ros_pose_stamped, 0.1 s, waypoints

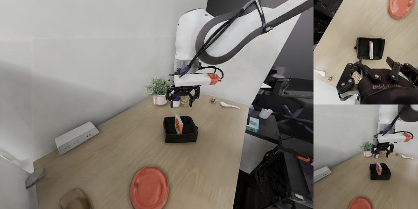R 662 132 185, 0 1 -100, 74 67 0, 88. Camera 485 521 463, 55 -65 -53, -78 -63 -4
pose: {position: {x: 0.6615, y: 0.1316, z: 0.1854}, orientation: {x: -0.405, y: -0.914, z: -0.003, w: 0.001}}
gripper: {position: 0.0884}

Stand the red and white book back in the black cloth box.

finished: true
